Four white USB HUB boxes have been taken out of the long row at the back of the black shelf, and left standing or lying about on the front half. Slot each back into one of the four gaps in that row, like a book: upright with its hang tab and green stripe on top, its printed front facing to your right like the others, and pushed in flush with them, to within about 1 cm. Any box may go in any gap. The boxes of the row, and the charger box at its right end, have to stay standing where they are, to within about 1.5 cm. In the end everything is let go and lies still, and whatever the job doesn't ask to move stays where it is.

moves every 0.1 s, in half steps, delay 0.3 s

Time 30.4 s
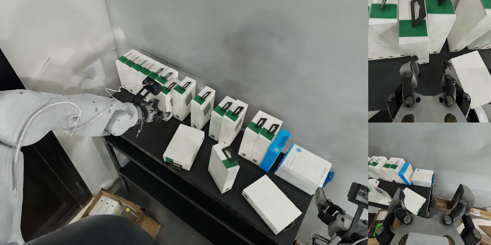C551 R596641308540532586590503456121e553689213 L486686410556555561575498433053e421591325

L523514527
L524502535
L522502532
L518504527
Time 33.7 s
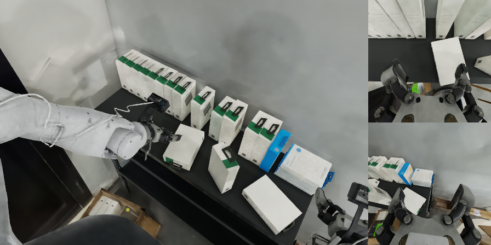C551 R596641308540532586590503456121e553689213 L490684385544563564583498445119e415582319

L522516434494488502500e513510510
L516514447497492503500e509514511
L513512457496494501500
L511512464496494501500
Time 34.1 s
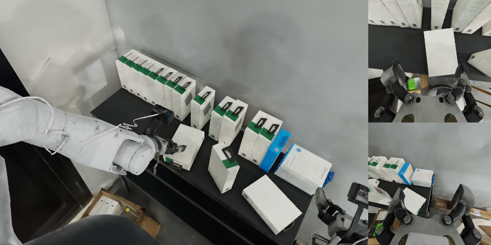C551 R596641308540532586590503456121e553689213 L493686376538566565587498451119e417581319

L511508470
L508508475498498501500
L504506480
L506506482498498501500
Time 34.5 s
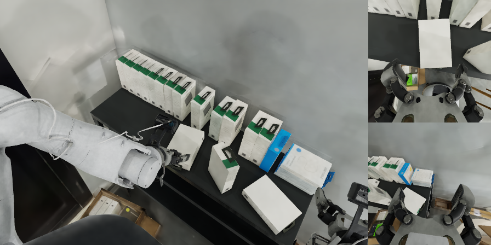C551 R596641308540532586590503456121e553689213 L495688367533568565590498457119e419583320

L504506483
L504506483498498501500
L504504483e522494495
L504504489e520492493
